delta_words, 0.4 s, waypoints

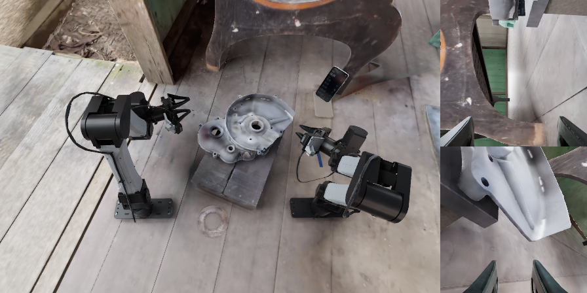R 302 743 465, -66 24 72, 28 -80 53, 28. L -132 727 570, 92 8 39, -5 100 -9, 65. Camera 850, 0 88 47, 100 0 0

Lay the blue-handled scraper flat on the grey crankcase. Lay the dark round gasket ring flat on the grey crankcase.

R right 32 up 3 away 5 tipnear 25 cw 18 tipleft 7 open 1 L left 13 up 45 near 48 tipnear 34 ccw 16 tipright 6 close 5
